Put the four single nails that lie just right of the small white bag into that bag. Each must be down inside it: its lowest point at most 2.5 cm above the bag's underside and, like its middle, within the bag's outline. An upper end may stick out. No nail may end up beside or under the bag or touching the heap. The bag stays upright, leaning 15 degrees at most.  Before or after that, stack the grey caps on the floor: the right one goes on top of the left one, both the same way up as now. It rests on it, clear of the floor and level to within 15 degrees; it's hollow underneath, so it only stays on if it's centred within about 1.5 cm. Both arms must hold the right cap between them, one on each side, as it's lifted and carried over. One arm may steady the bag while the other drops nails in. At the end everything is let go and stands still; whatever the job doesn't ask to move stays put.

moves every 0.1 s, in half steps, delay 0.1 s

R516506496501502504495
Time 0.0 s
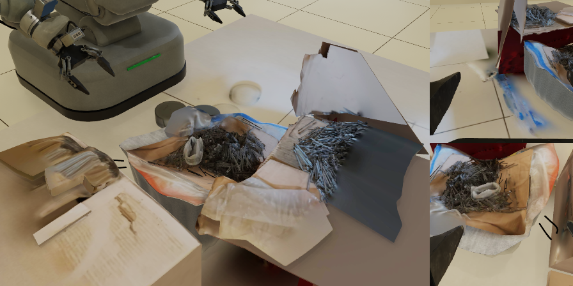C540 R426639470572559463455498411101e312583564 L515635571559526424421498438101e415582692

R532514490501504510495
R558514487502506513485
R569518487503506514488e513546392
R575516487502506513492e494494335
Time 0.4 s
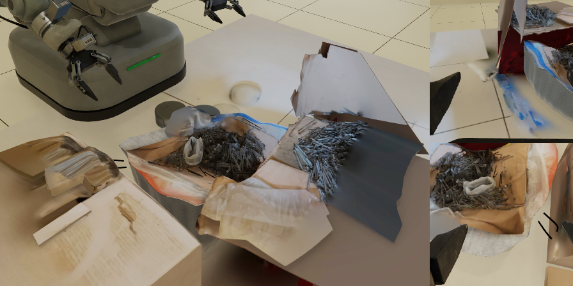C540 R432643467564566460450496413091e314588553 L515635571559526424421498438101e415582692

R569522487502506516487
R566528490503504520488
R565526485503504517491e558474307
R565524480502506518487
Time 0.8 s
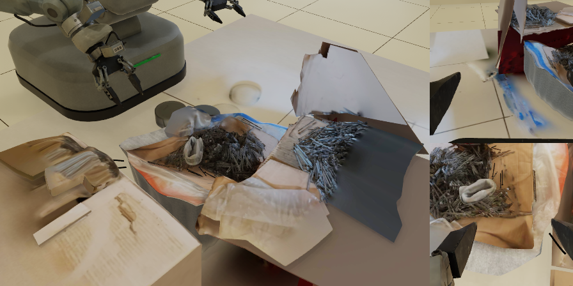C540 R446648464554573459446493416076e318586517 L515635571559526424421498438101e415582692

R565526480502508518489
R569520478500506517492e607512380
R569522478500506517487e612508394
R569522473500508517488
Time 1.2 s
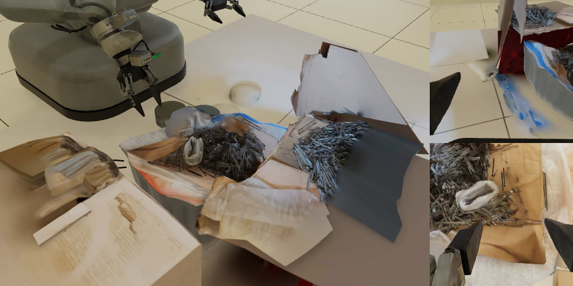C540 R458653461542581458442488419063e337587490 L515635571559526424421498438101e415582692

R569522475502508516492
R568524477503508517487e618510440
R566526473502508518488e621502445
R565524471500508517492
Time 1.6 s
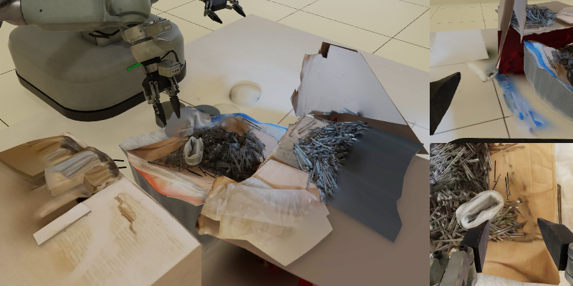C540 R471659458529586458440483422048e360591477 L515635571559526424421498438101e415582692

R562530471503508517487
R559536471503510517488e612494475
R556534466500510517491
R548542466502510518487
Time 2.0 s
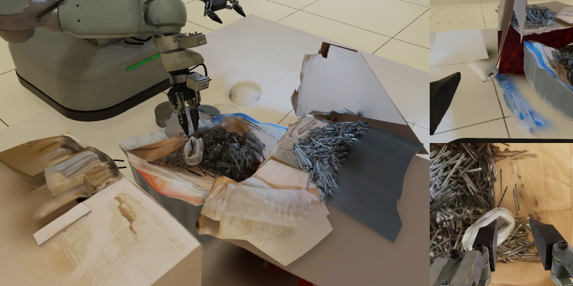C540 R483665453516590459437477425033e382592471 L515635571559526424421498438101e415582692

R539550466503510520489e600480489
R531548463502510518492e590474491
R521528473500506511500
R511526477500506508488
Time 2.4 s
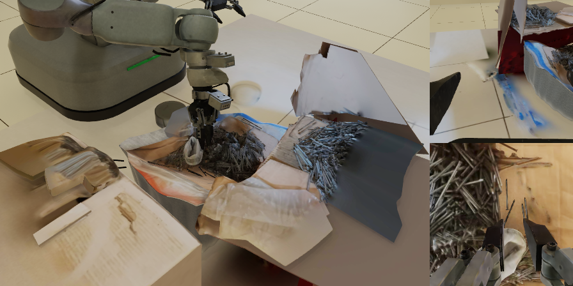C540 R491674448503592460436471428021e400589470 L515635571559526424421498438101e415582692

R510530482500506508488e544480498
R510530484500504508492e547474495
R507520482499504507500
R506518486500504506500
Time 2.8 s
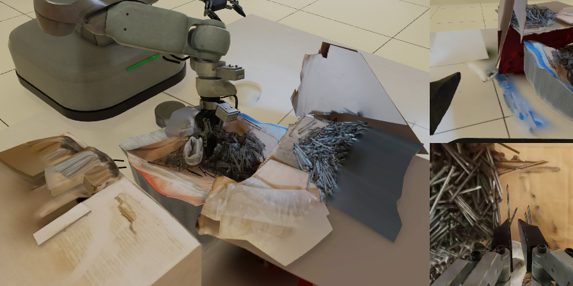C540 R493679445497592461436468430010e408586470 L515635571559526424421498438101e415582692

R506516491e528476497
R504512493501502504500e528466491
R503506486
R504508490500502503500
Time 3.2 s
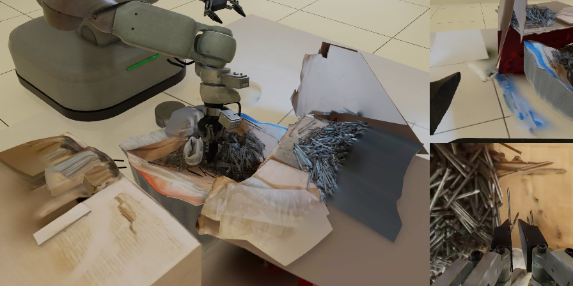C540 R494682444494592462435467431010e414583469 L515635571559526424421498438101e415582692

R501510493
R504508496500500503500e528468497
R501506499e524468496
R503496491
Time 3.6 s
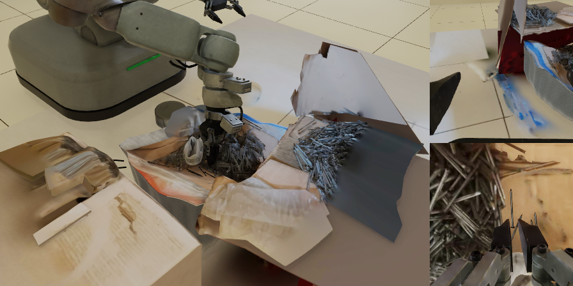C540 R494684443492592463435467431010e417580469 L515635571559526424421498438101e415582692

hold
hold
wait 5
R501504499
R503510497
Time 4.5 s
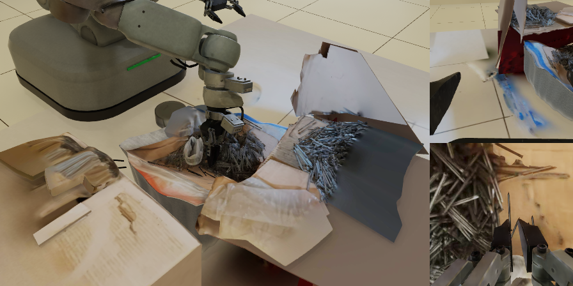C540 R495684443492592462436466431010e418578469 L515635571559526424421498438101e415582692

R503512497e520480500
R500514500e523474500
R500508492499502501500
R500510494
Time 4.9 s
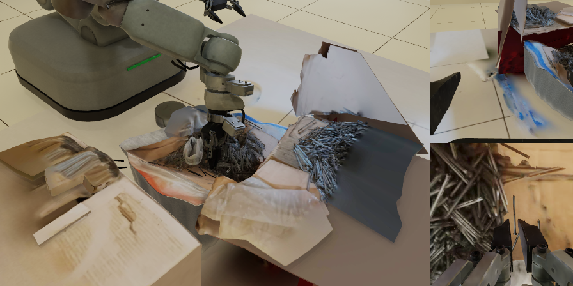C540 R495686443492592462436466431010e421576469 L515635571559526424421498438101e415582692

R500512497
R497512497e514482500
R496512496e516476498
R499504490
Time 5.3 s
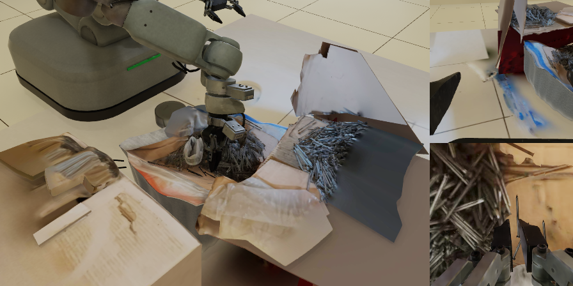C540 R496688442492592463435467432010e423575470 L515635571559526424421498438101e415582692

R497506494
R497508497
R497510497e511486500
R496510499e516482501
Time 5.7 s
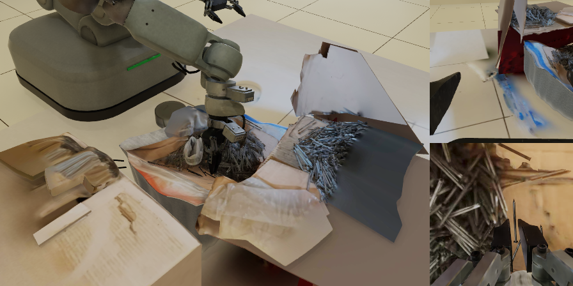C540 R495690441491592463435466432010e425573470 L515635571559526424421498438101e415582692

R499506493
R497506494
R496508496
R497510497
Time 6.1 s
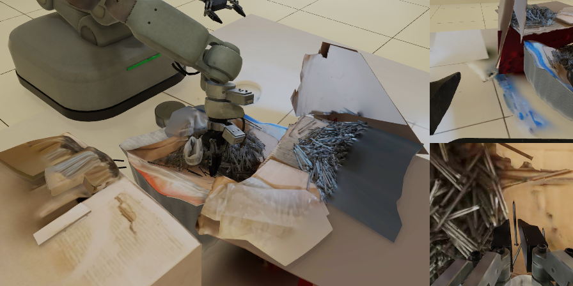C540 R495691440491592462435466432010e427571470 L515635571559526424421498438101e415582692

R497512497e514488503
R500500500
R500500500
R499500501
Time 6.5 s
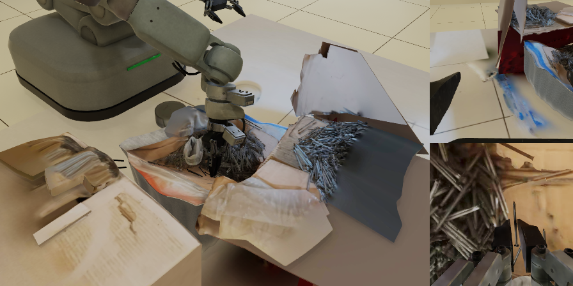C540 R496691440491592462435466432009e428569470 L515635571559526424421498438101e415582692

hold
R497504500
R497506497
R497506497500500500490
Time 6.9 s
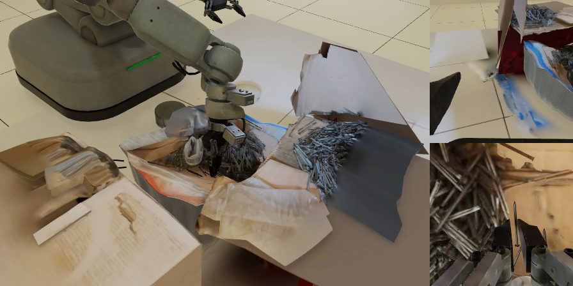C540 R496691440491592462435466432009e428569470 L515635571559526424421498438101e415582692

R499506499500500500490
R494504497
R493502496
R493502496
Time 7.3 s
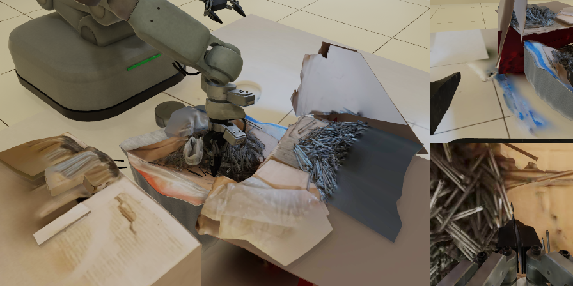C540 R496692441492592463435467432003e428569470 L515635571559526424421498438101e415582692

R493502496
R494502497
R494502497
R494502497
R494502497
R494502497
R494502497
R494502497
R494502497
R496486499501504499497
R497470500501508496497
R503438494504518487497
R511416497505526480497
R493418516505530477497
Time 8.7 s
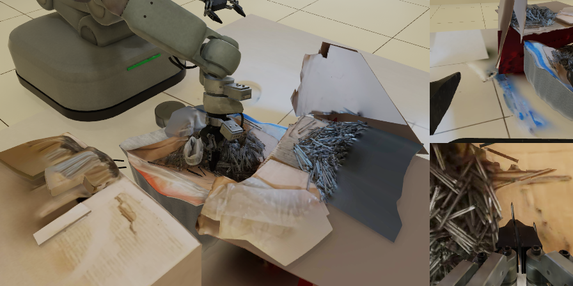C540 R495684440493593465427471438003e423566467 L515635571559526424421498438101e415582692

R476436547508530477497
R462468570508526480497
R464484571507524482497e419520485
R469496562506516486497e435530492
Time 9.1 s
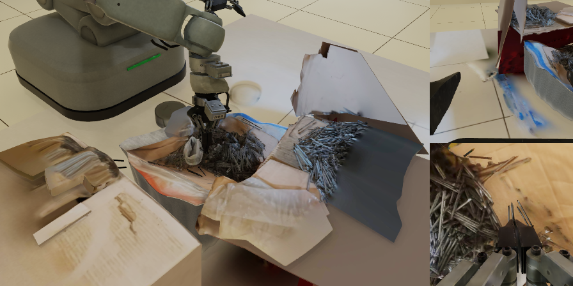C540 R490673446500595468411485456003e410561462 L515635571559526424421498438101e415582692

R468506561507518484497
R469506560507520484497
R468510555507516487497
R486520534506510489497
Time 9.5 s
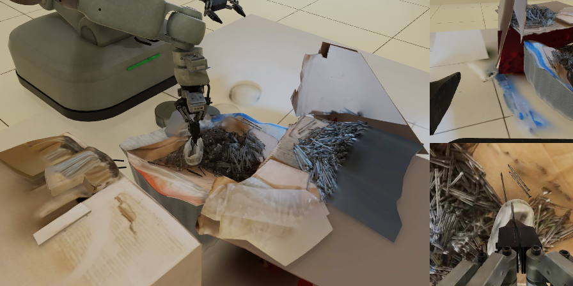C540 R483675457506596471405496469003e398566461 L515635571559526424421498438101e415582692

R499528513503508491497e480532506
R500528503501506496497e487534507
R499524501503506497497
R501518499503506497497
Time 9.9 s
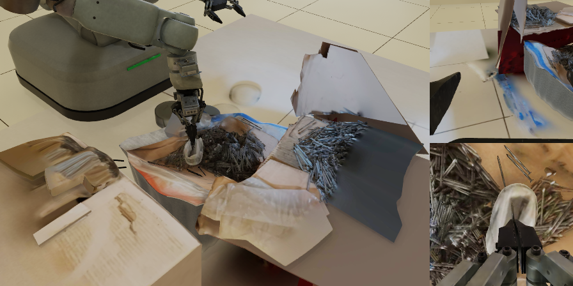C540 R482680460509596472403501474003e394571462 L515635571559526424421498438101e415582692

R501514499
R504512501501502496497
R504510504
R501512501501504499498
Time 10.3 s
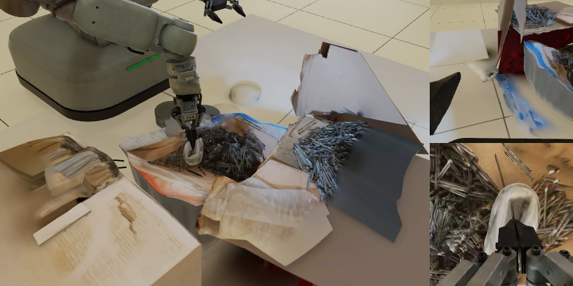C540 R482683459510596473403504477003e394572462 L515635571559526424421498438101e415582692

R501512499
R504506501e493516504
R504500504e492514503
R501500504
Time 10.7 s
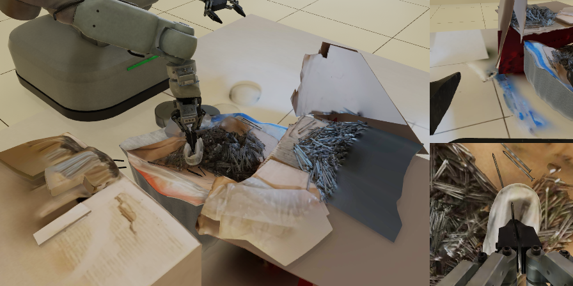C540 R482685459510596473402504478003e394574463 L515635571559526424421498438101e415582692

hold
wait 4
R500500500501500499514
R500500503501500499508
R500500503499500499505
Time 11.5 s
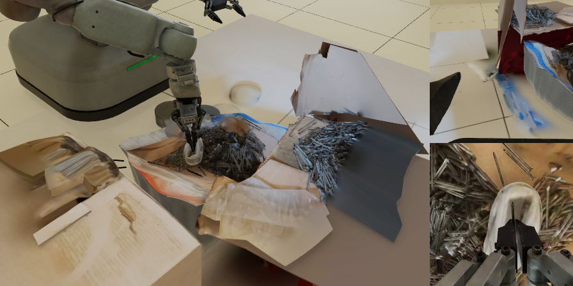C540 R482685459510596473402504478007e393575463 L515635571559526424421498438101e415582692

hold
hold
hold
R499482501501498504500
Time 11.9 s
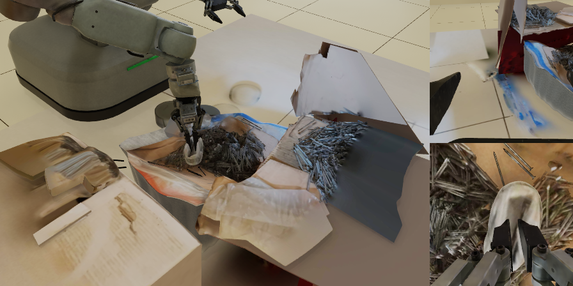C540 R482685459511596473402505478010e393575463 L515635571559526424421498438101e415582692

R499462504500496508500
R515440481497492514500
R528434466497488520500
R539464440496490518500
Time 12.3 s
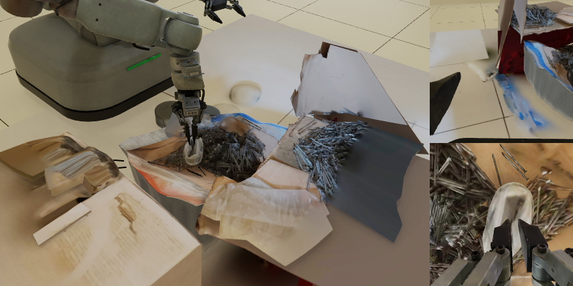C540 R482677459503596474404496474010e397572463 L515635571559526424421498438101e415582692

R540500430496492516500
R529520433496494516500
R517512455496498510500
R505522477497500509500
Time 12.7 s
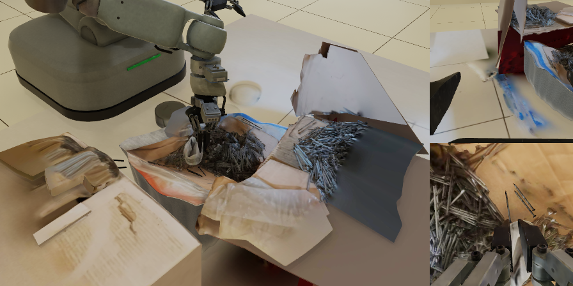C540 R489677448494596472407485467010e409571464 L515635571559526424421498438101e415582692

R500532492497498509500
R500536497499496507500
R499530496499496507500
R500522494
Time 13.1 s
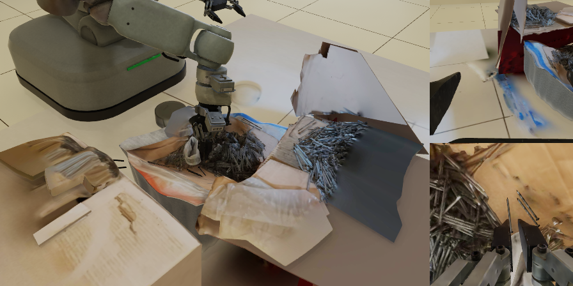C540 R489682446490595471408480466010e414573466 L515635571559526424421498438101e415582692

R503518497499498504500
R500516497
R501514499500498503500
R500514497
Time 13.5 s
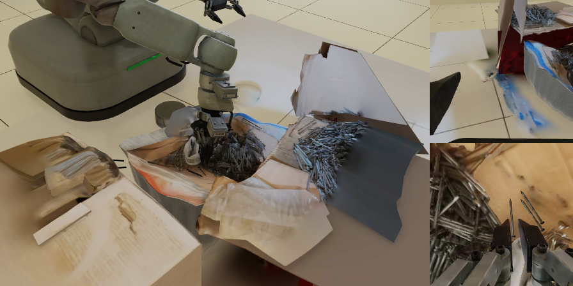C540 R489686446487595470409477465010e417575468 L515635571559526424421498438101e415582692

R503512497500500503500
R501512499
R500506500
hold
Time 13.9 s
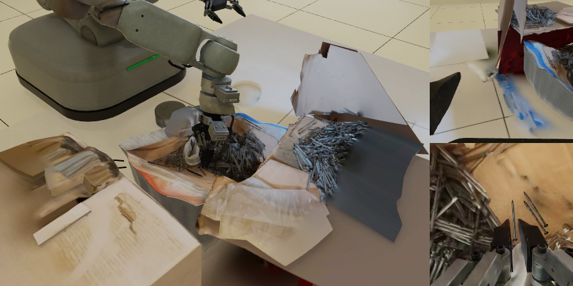C540 R489688445486595470410476464010e419576469 L515635571559526424421498438101e415582692

hold
hold
R501506496499496501500
R501512493499494501500
R500512494
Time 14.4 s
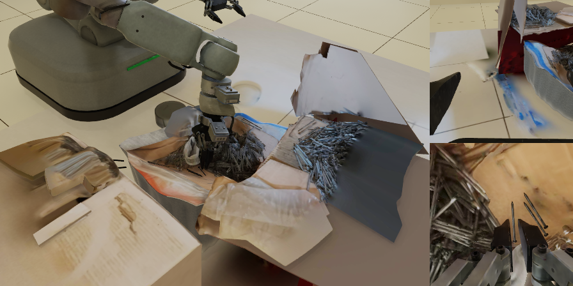C540 R489689445486594470411475463010e419576469 L515635571559526424421498438101e415582692

R499512496
R500512497
R499512499
R499510496
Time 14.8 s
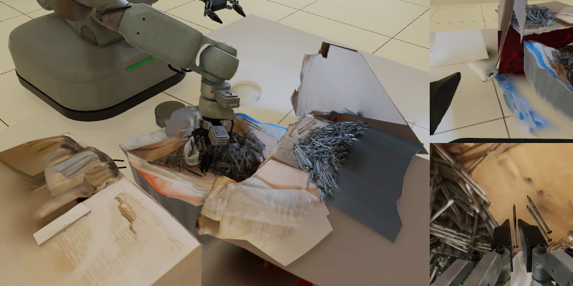C540 R489691444486594470411475462010e420577469 L515635571559526424421498438101e415582692

R499508496
R499510496
R499508496499500501491
R499508496499500501491
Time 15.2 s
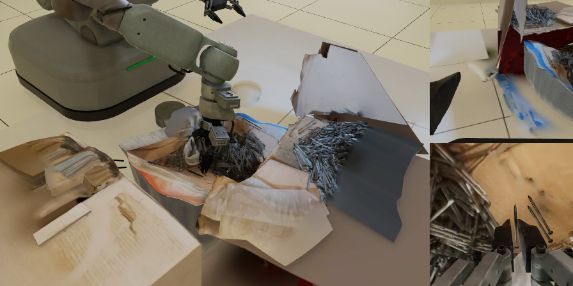C540 R490691444486594470411475462006e420578469 L515635571559526424421498438101e415582692

R493504496499500501495
R493504496
R493504496
R493504496
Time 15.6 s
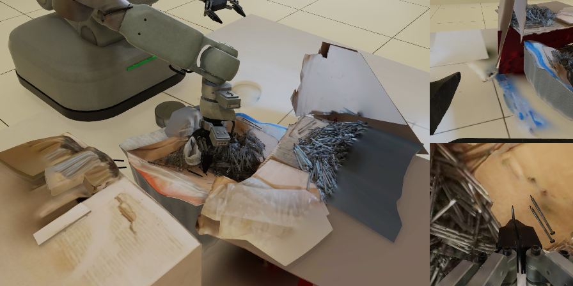C540 R490692444486594470411475462003e420578470 L515635571559526424421498438101e415582692

R493504496
R493504496
R493504496
R493504496
R493504496
R493504496
R493504496
R493504496
R494486497500502500498
R494466497500502497498
R501428493501508487498
R508400491501510479498
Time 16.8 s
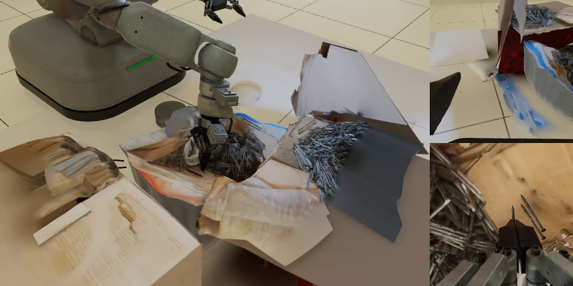C540 R488688444487595470410476463002e417576468 L515635571559526424421498438101e415582692

R495406523501512476498
R481428562503510475498
R471470584504506479498e416504488
R474496578504506482498e432518498
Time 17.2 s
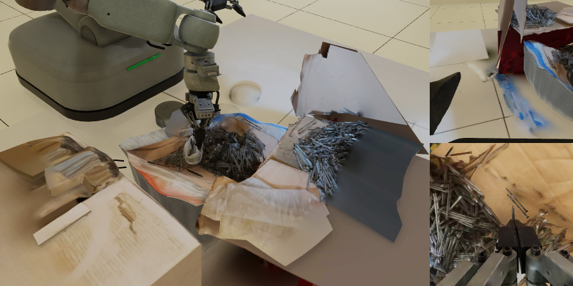C540 R486672449500596471404491472002e402569462 L515635571559526424421498438101e415582692

R472512571503506486498
R485506541503502491498
R497518517503500494498
R503530500500502494498
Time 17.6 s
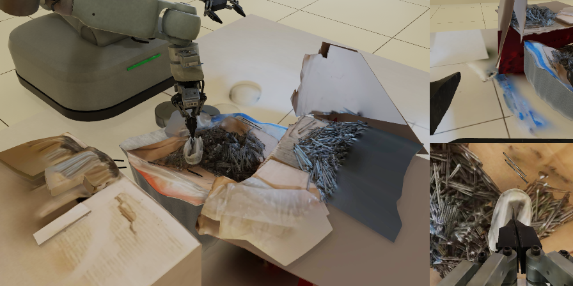C540 R482673460507596473403500475002e393572462 L515635571559526424421498438101e415582692

R496534496499504496498
R497528497500504497498
R500522497
R501518496500502497498
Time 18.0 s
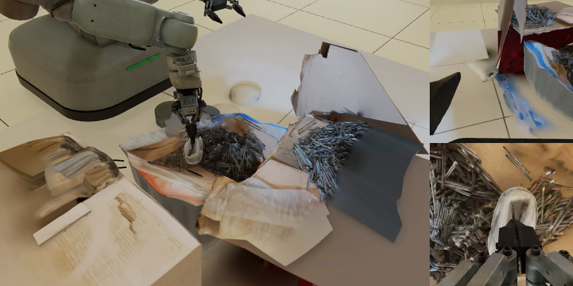C540 R482679460509596473403503477002e392574463 L515635571559526424421498438101e415582692

R503514497
R500514497
R500514497500502497498
R501514499
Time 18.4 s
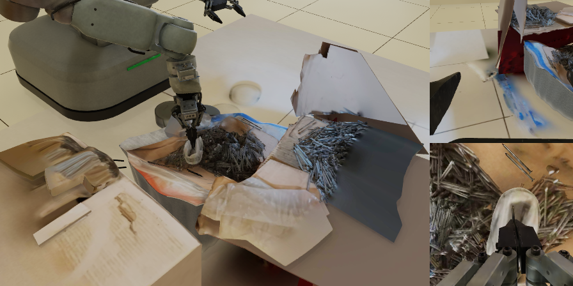C540 R482682459511596473403504478002e392575463 L515635571559526424421498438101e415582692

R499510499
R499504496
hold
hold
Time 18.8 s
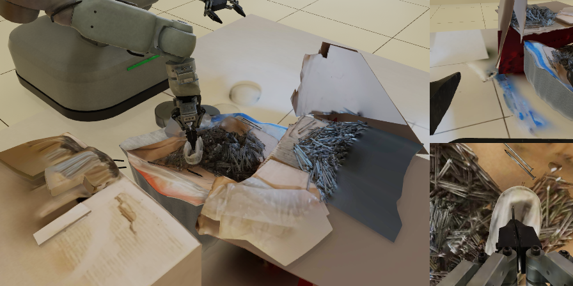C540 R482684459511596473403505478002e392576463 L515635571559526424421498438101e415582692

hold
R501500499500500500514
R501500499500500500508
R500500500500500500505
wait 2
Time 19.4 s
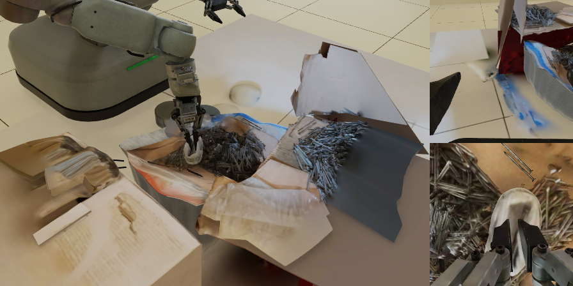C540 R482684459511596473403505478010e392576463 L515635571559526424421498438101e415582692

hold
R500492503500494503500
R499482504500490506500
R500462503499482513500
R499450504499474518500
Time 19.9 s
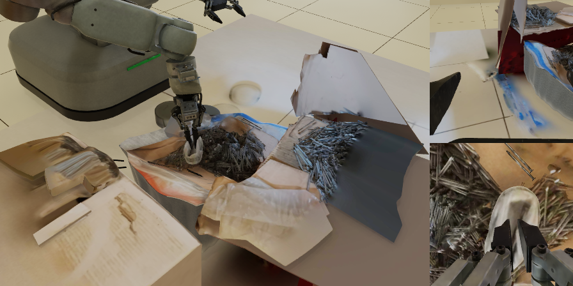C540 R482681460509596473404502473009e393575463 L515635571559526424421498438101e415582692

R508454486497470520500
R510468467497470520500
R509486448497472520500
R511496441496474521500
